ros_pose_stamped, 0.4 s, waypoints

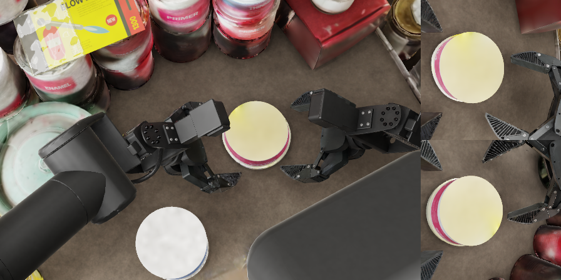R 328 -135 39, 37 54 -75, 83 -56 0, 106. L 347 -44 38, -6 -65 -75, -100 8 1, 106. Camera 105 100 1107, 24 -10 -96, -40 -92 0
right_pose: {position: {x: 0.3277, y: -0.1350, z: 0.0395}, orientation: {x: -0.827, y: -0.439, z: -0.310, w: 0.163}}
right_gripper: {position: 0.1061}
left_pose: {position: {x: 0.3471, y: -0.0439, z: 0.0380}, orientation: {x: 0.637, y: -0.687, z: 0.235, w: 0.260}}
left_gripper: {position: 0.1060}

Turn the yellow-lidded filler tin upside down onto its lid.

right_pose: {position: {x: 0.3237, y: -0.1442, z: 0.0795}, orientation: {x: -0.827, y: -0.437, z: -0.311, w: 0.169}}
right_gripper: {position: 0.1080}
left_pose: {position: {x: 0.3511, y: -0.0347, z: 0.0780}, orientation: {x: 0.640, y: -0.683, z: 0.237, w: 0.259}}
left_gripper: {position: 0.1077}
